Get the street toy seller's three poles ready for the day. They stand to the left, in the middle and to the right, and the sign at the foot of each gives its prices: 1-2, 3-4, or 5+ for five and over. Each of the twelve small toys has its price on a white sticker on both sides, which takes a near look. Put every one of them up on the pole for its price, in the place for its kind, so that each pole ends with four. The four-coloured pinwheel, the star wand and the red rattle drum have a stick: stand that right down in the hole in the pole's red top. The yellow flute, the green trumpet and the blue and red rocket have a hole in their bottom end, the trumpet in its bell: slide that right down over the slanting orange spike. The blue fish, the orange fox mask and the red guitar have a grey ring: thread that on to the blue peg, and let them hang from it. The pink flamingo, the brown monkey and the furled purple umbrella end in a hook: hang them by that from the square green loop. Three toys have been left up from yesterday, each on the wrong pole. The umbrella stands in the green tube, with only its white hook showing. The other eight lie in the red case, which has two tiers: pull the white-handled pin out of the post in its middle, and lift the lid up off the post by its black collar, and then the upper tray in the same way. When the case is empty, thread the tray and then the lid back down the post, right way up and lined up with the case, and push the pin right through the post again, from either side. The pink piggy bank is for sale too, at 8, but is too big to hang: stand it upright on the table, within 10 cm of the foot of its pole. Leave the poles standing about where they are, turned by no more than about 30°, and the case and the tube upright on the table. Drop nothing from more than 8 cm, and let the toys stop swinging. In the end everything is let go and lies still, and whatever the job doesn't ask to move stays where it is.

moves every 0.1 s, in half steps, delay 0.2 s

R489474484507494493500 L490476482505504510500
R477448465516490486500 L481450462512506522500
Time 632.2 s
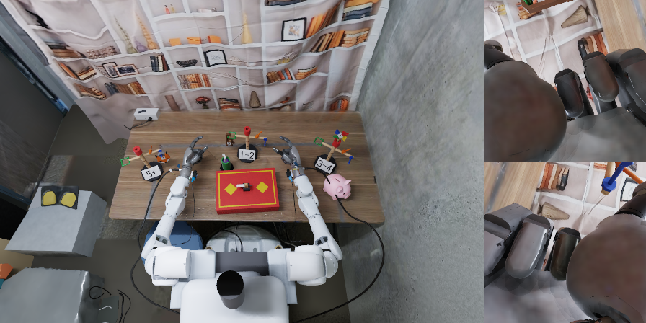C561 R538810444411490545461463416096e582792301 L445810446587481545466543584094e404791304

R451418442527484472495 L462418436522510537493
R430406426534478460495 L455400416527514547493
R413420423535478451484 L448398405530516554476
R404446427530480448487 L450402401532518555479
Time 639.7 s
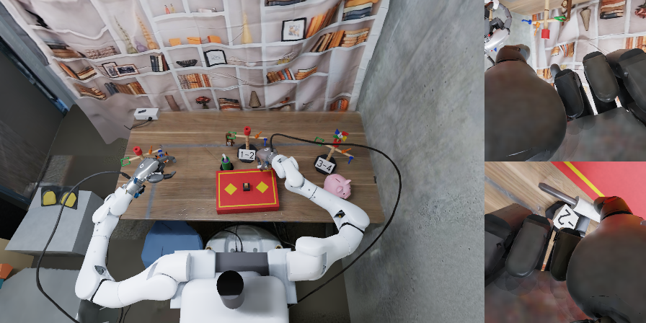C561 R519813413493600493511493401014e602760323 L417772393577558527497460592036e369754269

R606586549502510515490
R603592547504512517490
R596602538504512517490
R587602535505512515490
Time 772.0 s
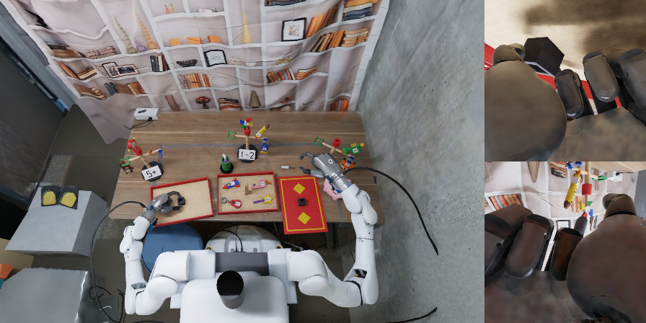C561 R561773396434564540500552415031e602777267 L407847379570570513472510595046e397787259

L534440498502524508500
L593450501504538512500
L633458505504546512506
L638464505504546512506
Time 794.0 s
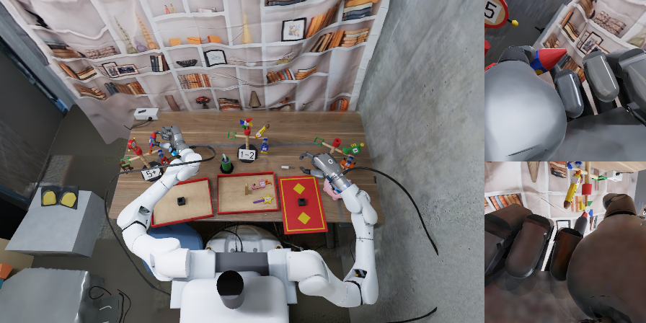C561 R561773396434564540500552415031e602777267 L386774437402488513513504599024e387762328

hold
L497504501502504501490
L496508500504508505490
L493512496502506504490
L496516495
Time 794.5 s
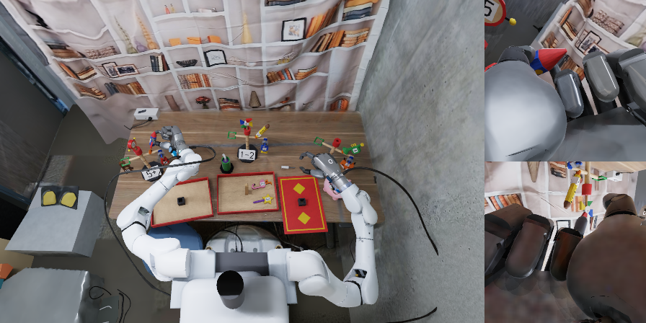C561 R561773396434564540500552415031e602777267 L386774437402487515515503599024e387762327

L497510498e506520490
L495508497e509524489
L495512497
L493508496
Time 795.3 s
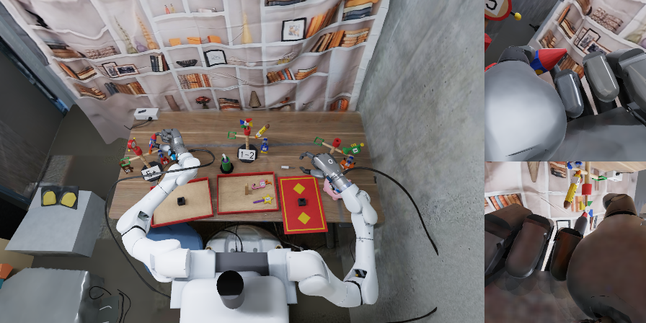C561 R561773396434564540500552415031e602777267 L386777436403486517517502598024e387765323

L497506498
L497502498
hold
hold
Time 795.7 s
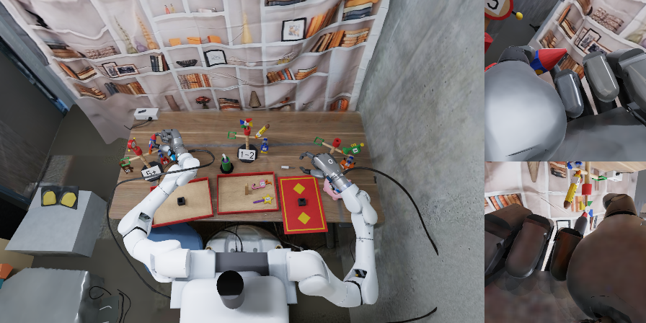C561 R561773396434564540500552415031e602777267 L385778436403486517517502598024e387767322

L492512498
L489522495501500498490
L487528494
L487524494
L489520495e503518483
L495512497e507518485
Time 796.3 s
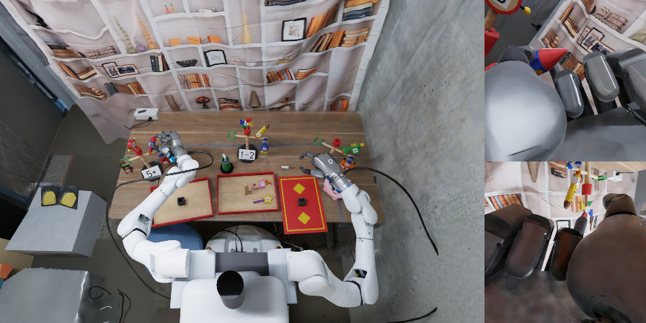C561 R561773396434564540500552415031e602777267 L384781435402487517517501599024e387768321

L496514495
L494512499
L494514499
L492514498
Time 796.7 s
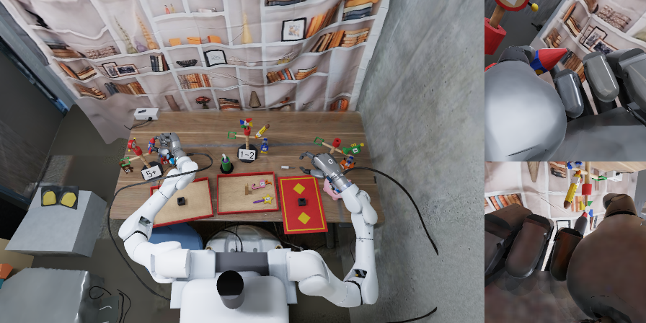C561 R561773396434564540500552415031e602777267 L382784435402487517517502599024e387770319

L495510497e503514488
L497506498e505512489
hold
hold
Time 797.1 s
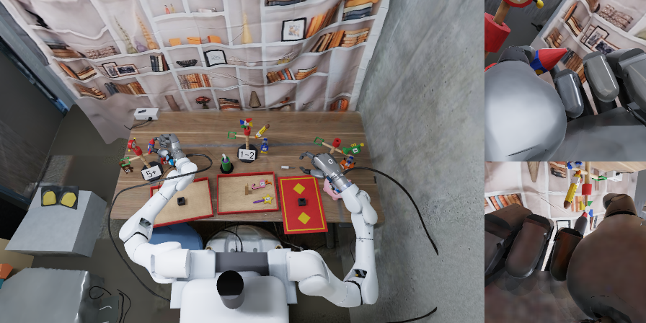C561 R561773396434564540500552415031e602777267 L381786435402486517517502598024e388772317

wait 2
L501498498500502500518
L499496497500502500518
L499498497500500500515
hold
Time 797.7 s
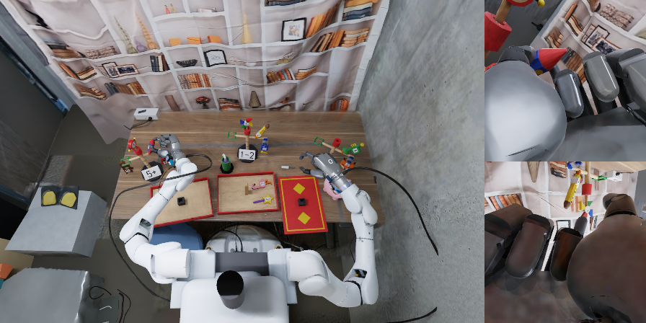C561 R561773396434564540500552415031e602777267 L381786434402487518518502598029e388772317

hold
hold
R483526494496500491500 L518502497
R466550486490500482500 L535504496
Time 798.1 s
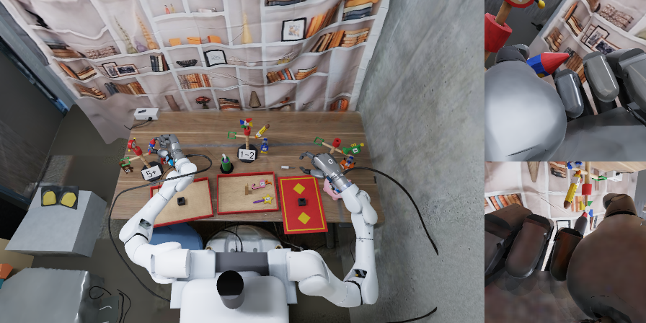C561 R561773396434564540500552415031e602777267 L381786434402487518518502598036e388772317

R438584476484500473500 L561506493500504493500
R421606468479500466500 L574502487501504487500
R410614463475498464500 L558494475501508463500e514526481
R407612464477498465500 L536488468500510443500e494520461
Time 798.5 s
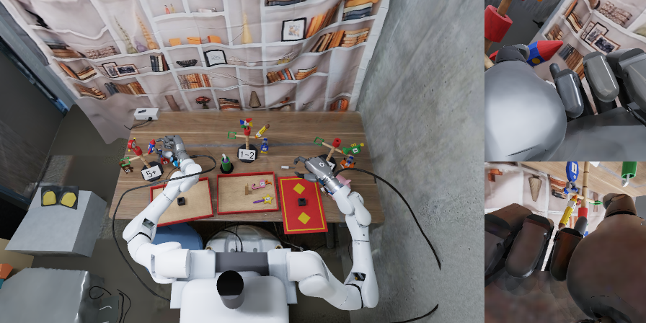C561 R554785394446577535506545411031e602777264 L389787433402489518518501598036e390774317

R405612463477498465500 L513472463504508437500
R403614459476498466500 L510466464506508438500
R402614461476498466500 L510472464503508438500
R399614461476498466500 L508470465502508440500
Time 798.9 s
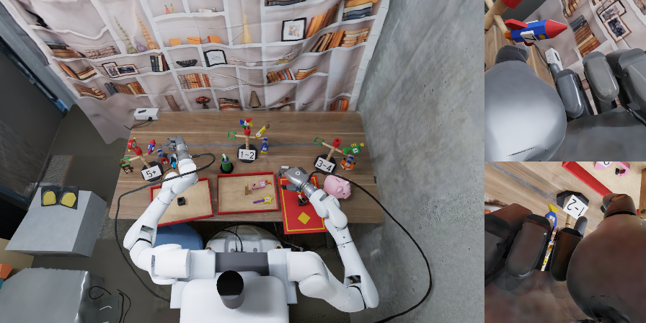C561 R539809388470593521515526405031e601777264 L398786427407528525524495597036e390778312

R406600466478496470500 L506470464503508438500
R412586467480496476500 L506472464503506438500
R438560476486498484500 L503476464503506438500
R455542482489498491500 L508478465503506438500
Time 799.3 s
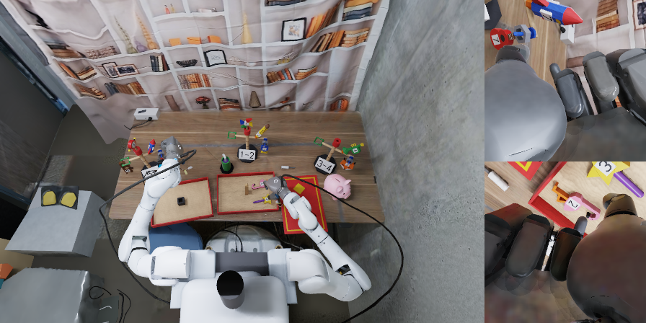C561 R525830382495600507518508402031e598782274 L402783419431565531527484595036e386778303

R479522492496498495500 L503480464500506439500
R489508498 L503482464498506438500e500510458
L502484466500506439500e503512457
L502488466500506439500
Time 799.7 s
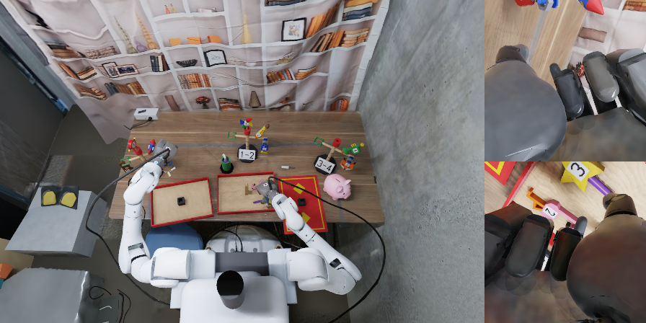C561 R517837379501600501519501402031e593787280 L407779412469588535524472593036e387782294

L505490465498506438500
L507490466498506438500
L509490466498508438500
L509492466497508437500
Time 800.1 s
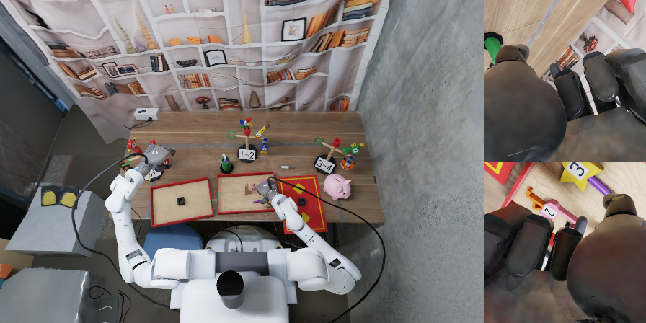C561 R517838379501600501519501402031e593787280 L411776405512593535516463592036e389785287

L509494466497508437500
L511496467498508438500
L511498471499506445500
L510498476496506453500
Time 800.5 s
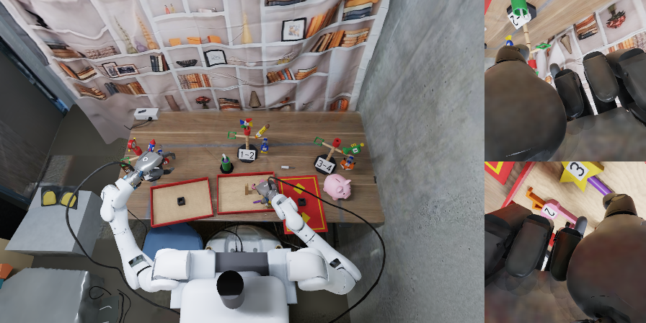C561 R517838379501600501519501402031e593787280 L415773397554578532505459591036e394789283

L509498482498506468500e510506483
L506504490498504480500
L505504496499502490500
L503502499
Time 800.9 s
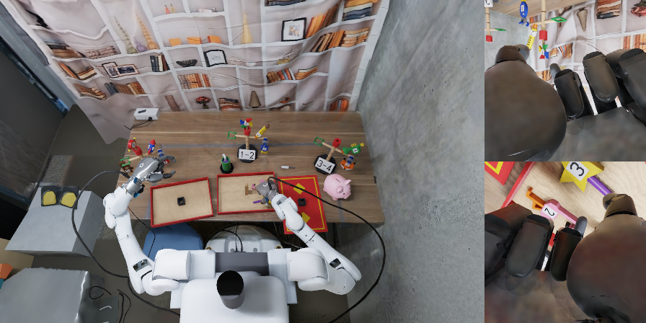C561 R517838379501600501519501402031e593787280 L417771393576559528497459591036e398792279

hold
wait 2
R503522499
R503540499502502501500
R503540495
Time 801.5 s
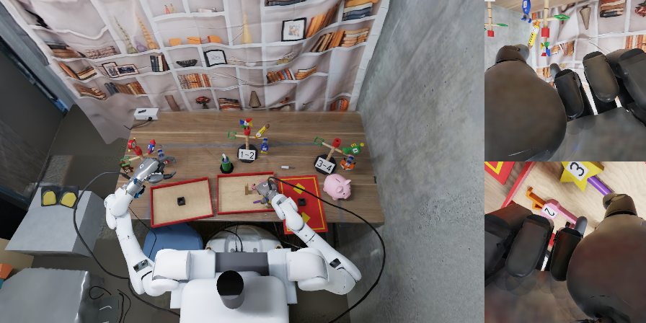C561 R517838380501600502520502402031e593787280 L417771393577557528497460591036e398792279

R500536493
R501530498
R502530497
R500524496
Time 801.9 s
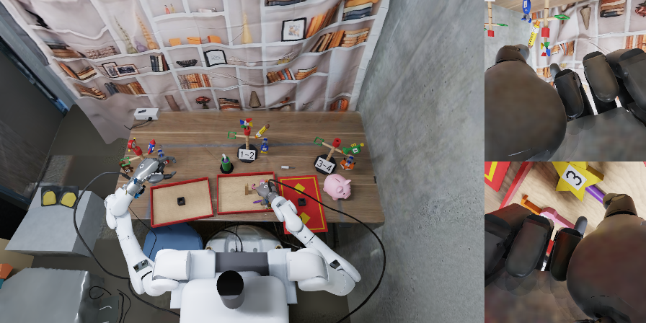C561 R518844380501600503519503402031e593788278 L417772393577557528497460591036e398792279

R500520496
R499518497
R501518498
R501512498
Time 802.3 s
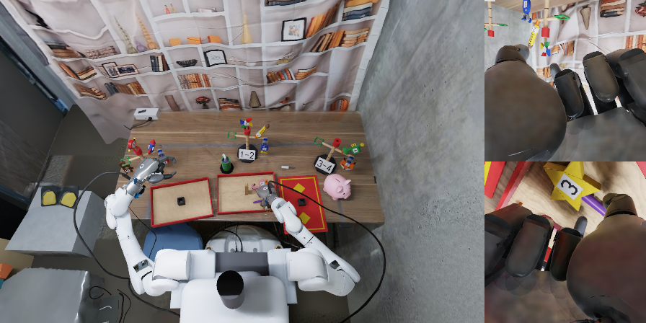C561 R518849380501600503519502402031e592788278 L417772393577557528497460591036e398792279

R498508499500500500482
R493506500500500500482
R494506499500500500479
R498502499500500500488
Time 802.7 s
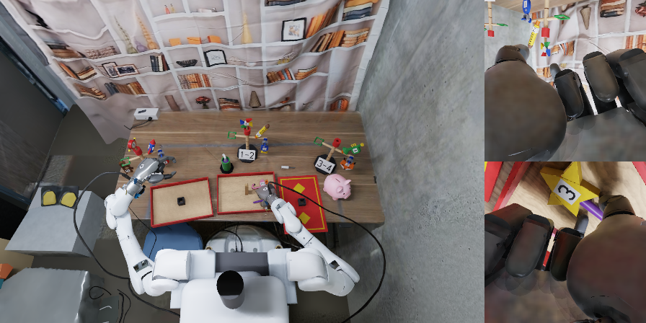C561 R517851380501600503519502402018e592788278 L417772393577557528497460591036e398792279

hold
hold
hold
hold
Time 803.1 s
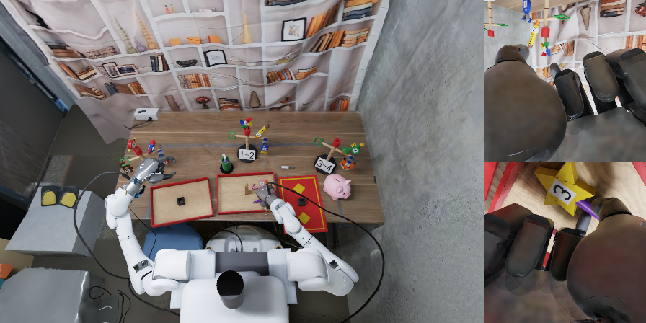C561 R517851380501600503519503402008e591789278 L417772393577557528497460591036e398792279

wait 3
R500484500
R500468500
R501438503
R501418506
R499426509
R498448508
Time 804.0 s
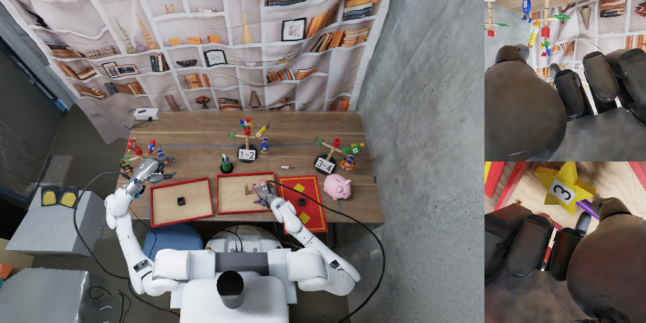C561 R517845378501600501519501402008e593788278 L417772393577557528497460591036e398792279

R498476503
R500488504
R500496504
R501496503
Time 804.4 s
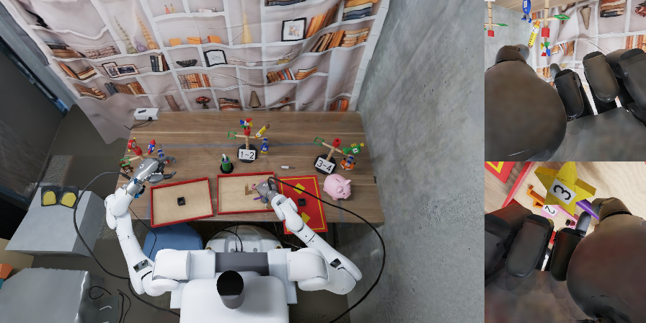C561 R517836379501600502519502402008e594786280 L417772393577557528497460591036e398792279

R499496502
hold
R516474512504498493496
R534452521507496488496
R556416539515494479496
R570398546518494471496
R577388554520492468496
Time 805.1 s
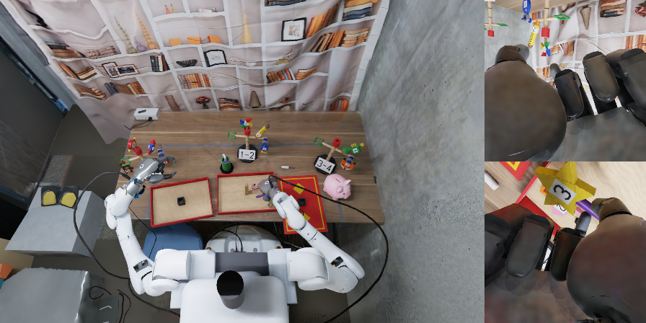C561 R522831381507600505521503402008e597784283 L417772393577557528497460591036e398792279

R580390557521492466496
R585394557520494463496
R587398556520494463496
R591404558519494462496e541418532
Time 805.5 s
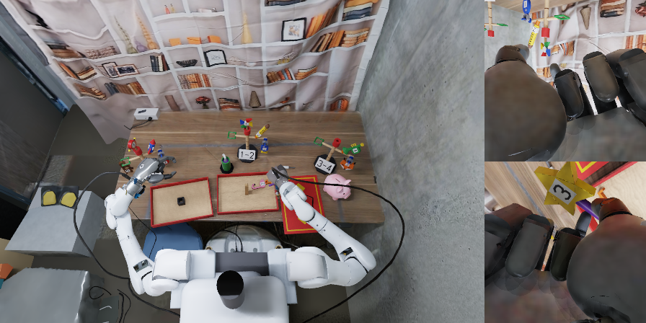C561 R538811391529594517527509404008e606773291 L417772393577557528497460591036e398792279

R595408559518496459496e537418528
R600416562520498456496
R600422562518500455496
R604434564517502454496
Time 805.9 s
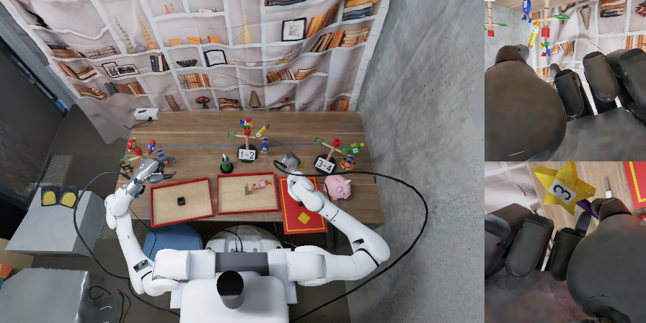C561 R556793402553579530534512407008e613758297 L417772393577557528497460591036e398792279

R610440565516502451496
R613458565513506449496e497498517
R614468566513508449496e490520520
R613488565512512451496
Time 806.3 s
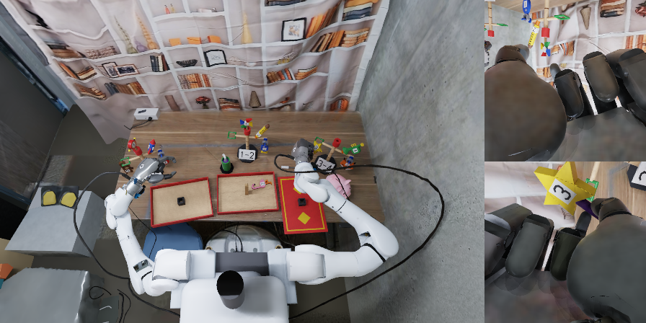C561 R578779415576552538538512408008e615749301 L417772393577557528497460591036e398792279

R617496565511514448496
R599514556507514455496
R586524548504514463496
R559524534501510475496
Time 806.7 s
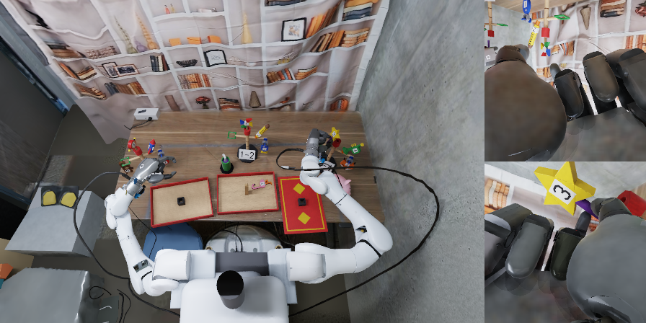C561 R602773429592517534533509406008e613753305 L417772393577557528497460591036e398792279

R540520522501506484496e484526511
R517510510500502493496e491520504
R507510500
hold
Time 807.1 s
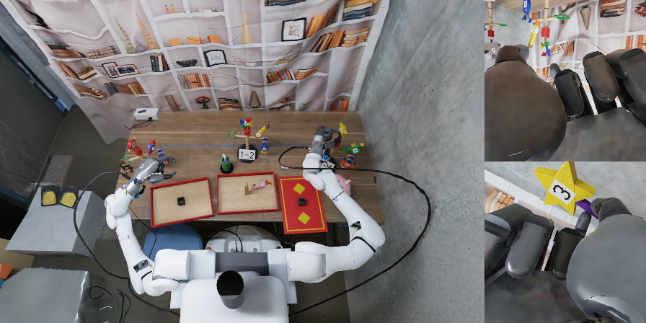C561 R612776435596500529529506405007e610758309 L417772393577557528497460591036e398792279

hold
hold
R500508500502498501496
R500516500503496499496
R503520499
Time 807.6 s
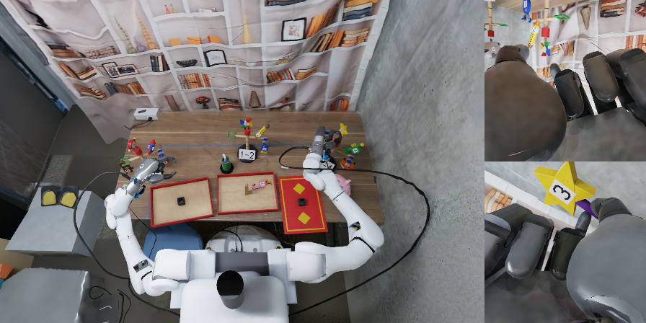C561 R613776435596500529529506405007e610759308 L417772393577557528497460591036e398792279

R504520498
R501520498
R498520499
R498516499
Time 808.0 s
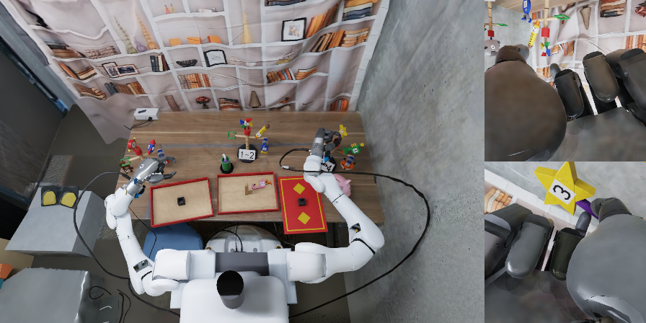C561 R613779435595500530530507405007e610760307 L417772393577557528497460591036e398792279

R498516499
R500516500
R500520500
R500518500
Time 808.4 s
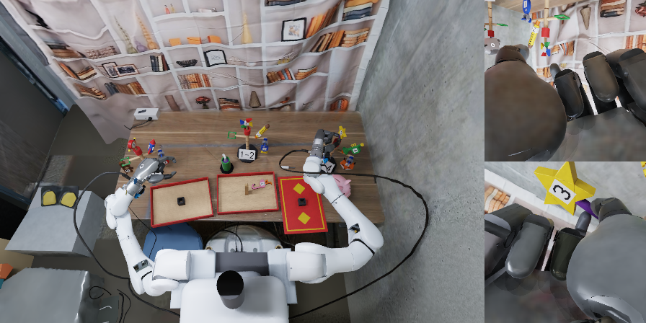C561 R613782435595500530530507405007e610761307 L417772393577557528497460591036e398792279

R498510499
R498506499
hold
hold
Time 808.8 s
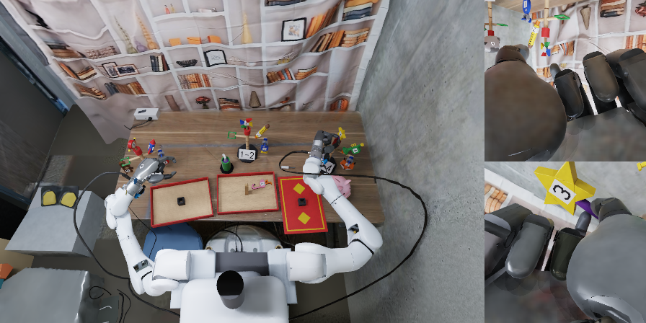C561 R613784435595500530530507405007e609761307 L417772393577557528497460591036e398792279

R498500499500500500519
R499498497500500500519
R499498497500500500513
hold
hold
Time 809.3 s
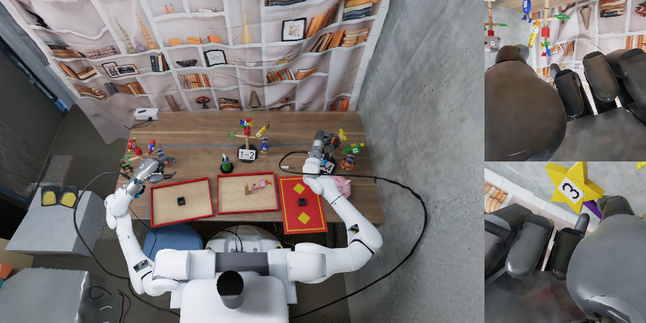C561 R613784435595500531530507405020e609762307 L417772393577557528497460591036e398792279

hold
R486498496
R470500491
R437504484498496503500
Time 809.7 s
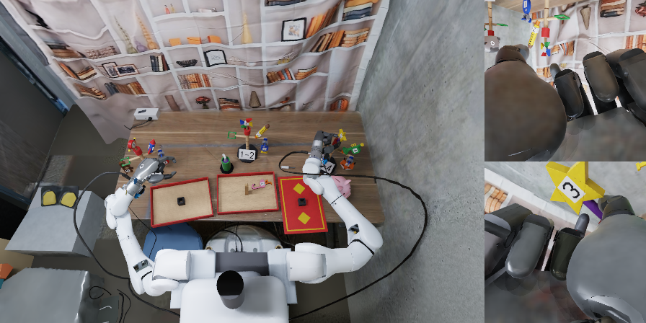C561 R613784435595500530530507405021e609762307 L417772393577557528497460591036e398792279

R417510479497494505500
R392528473489482521500
R379548468481472538500
R377540464482472541500
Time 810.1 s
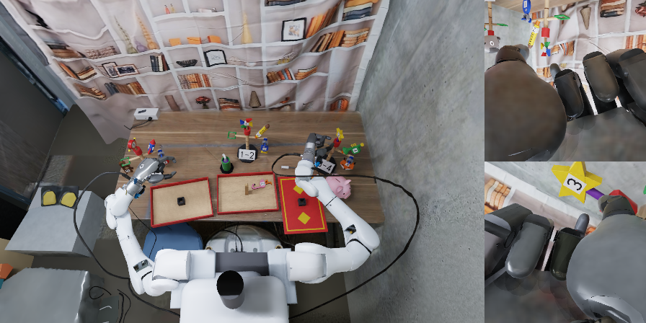C561 R601786431594505533532506406021e608764307 L417772393577557528497460591036e398792279

R377530464482476541500
R370524467482480541508
R371520470483484539508
R369516476483486539507
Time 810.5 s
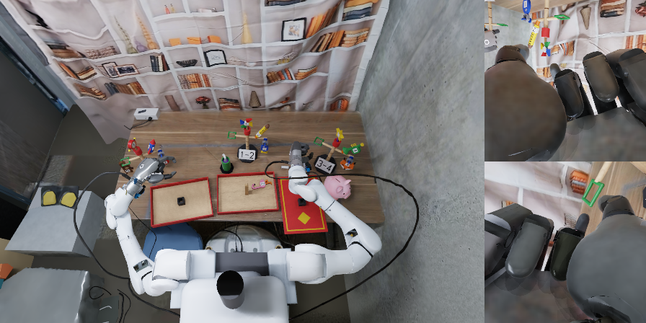C561 R576795423581537545547504412023e608765305 L417772393577557528497460591036e398792279

R370514479483488539500
R367512486483490539506
R364514489482492541500
R366514497482496541505
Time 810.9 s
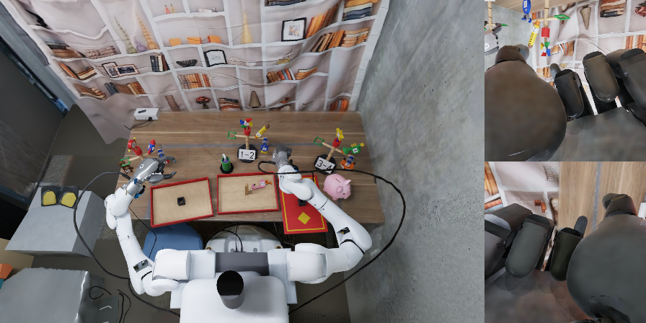C561 R549800418563563545553507416032e602771310 L417772393577557528497460591036e398792279

R366516500483498539500
R365520509483498539505
R365522513483498539500e433522541
R369522522483500539500e431518540
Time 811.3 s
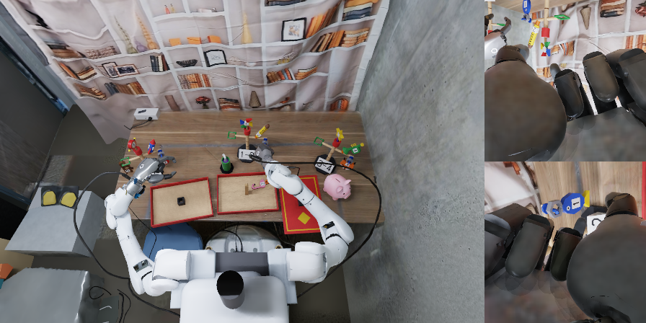C561 R521802417540583538553513416037e589779318 L417772393577557528497460591036e398792279

R367524529485502540500
R369528537486504538500
R376532541484504537500
R394530543487504532500
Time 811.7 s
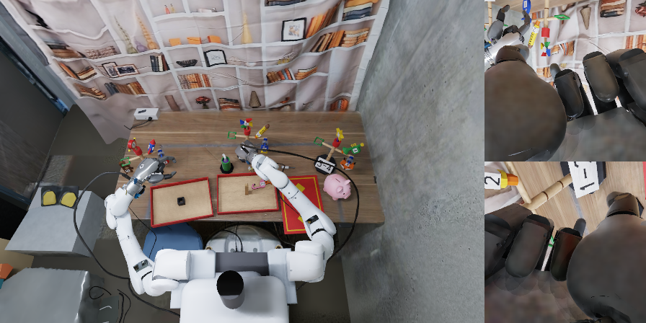C561 R494806422514595529548519414039e574784325 L417772393578557528497460591036e398792279

R413530543490504527500
R440524529494502517500
R462518519495502511500
R482508510497502505500
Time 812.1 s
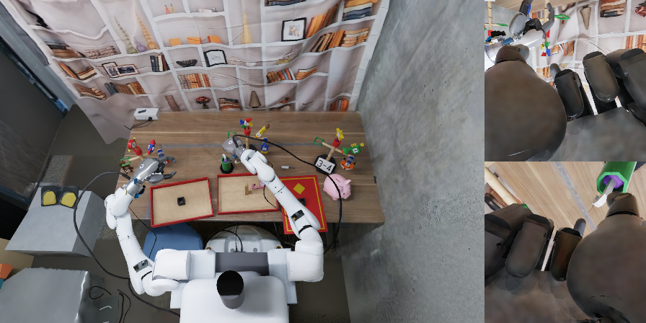C561 R474810430493597521542522412039e560786329 L417772393578557528497460591036e398792279

R491504504
R496500500
hold
hold
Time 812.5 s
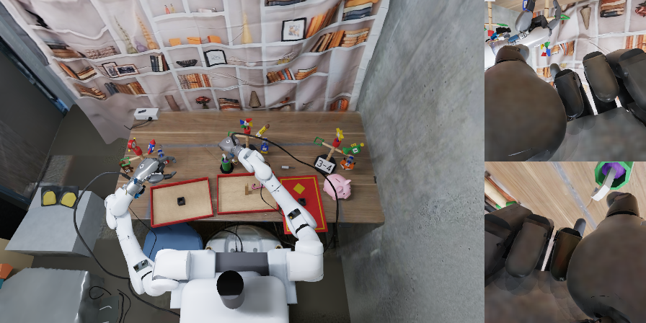C561 R471812432490598520540522411039e557785330 L417772393578557528497460591036e398792279

hold
hold
hold
hold
hold
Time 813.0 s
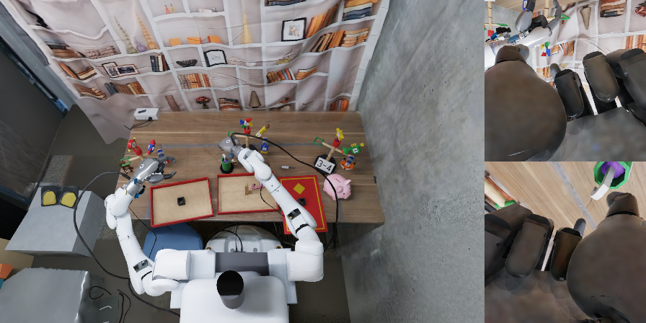C561 R470812432490598520540522411039e557785330 L417772393578557528497460591036e398792279

R497522505
R495538509500498500500
R499540506
R500534504
R500528504
R498526503
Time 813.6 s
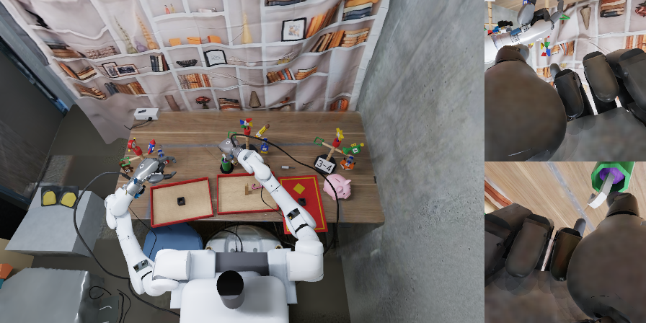C561 R469817433490598520540522411039e556785330 L417772393578557528497460591036e398792279

R499522502
R499516502
R499514502
R499516502
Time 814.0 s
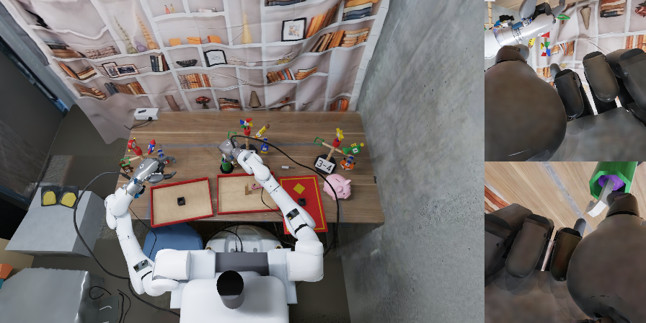C561 R469821434490598520541522411039e556786330 L417772393578557528497460591036e398792279

R499516502
R502512501
R500506500500500500493
R496502500500500500493
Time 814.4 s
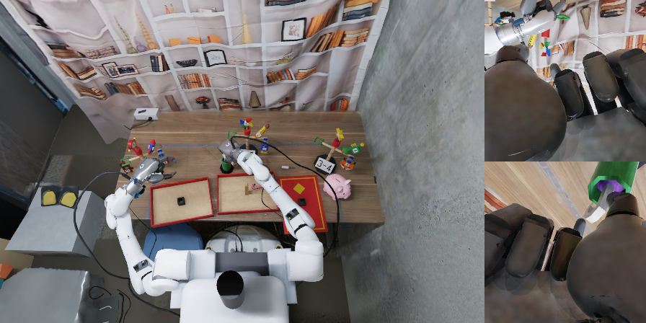C561 R469824434490598520540522411039e555786330 L417772393578557528497460591036e398792279

R496502500500500500463
R500502500500500500467
R503502502501500498475
R502502501501500498475
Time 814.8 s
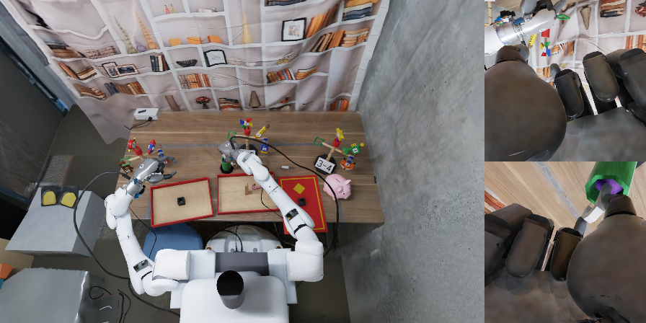C561 R468824434489598519541522411029e555786330 L417772393578557528497460591036e398792279

R502502501500500500475
hold
hold
hold
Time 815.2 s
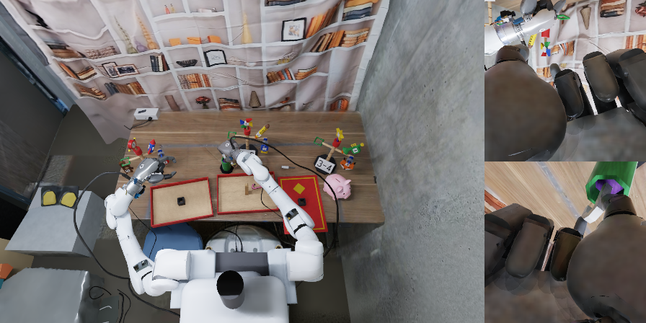C561 R468824434490598520541522411029e555786330 L417772393578557528497460591036e398792279

hold
R502494501
R502486501
R500468500
R499452502
R498440503
R500438504
R500438504
